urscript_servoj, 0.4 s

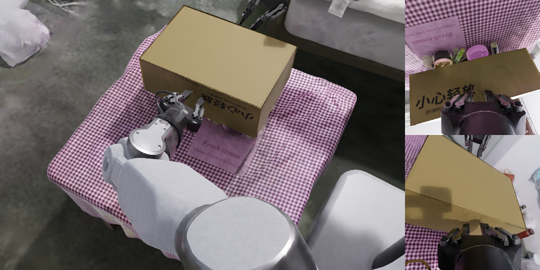R joints -11 41 -46 58 10 31 -34, 590 -209 144, 35 69 -63, 85 6 53, 22. L joints -3 -61 78 -50 125 30 -37, 577 12 146, 18 -86 -48, 97 7 23, 22. Camera 284 457 869, 27 -43 -86, -85 -53 0
servoj([-0.1937, 0.7230, -0.8065, 1.0068, 0.1787, 0.5456, -0.5871]) # right
rq_move(192) # right
servoj([-0.0532, -1.0665, 1.3688, -0.8749, 2.1897, 0.5226, -0.6468]) # left
rq_move(190) # left

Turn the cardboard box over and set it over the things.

servoj([-0.2489, 0.7954, -0.7686, 0.9083, 0.1111, 0.6070, -0.5448]) # right
rq_move(191) # right
servoj([0.0422, -1.1299, 1.2892, -0.7408, 2.2503, 0.5754, -0.6693]) # left
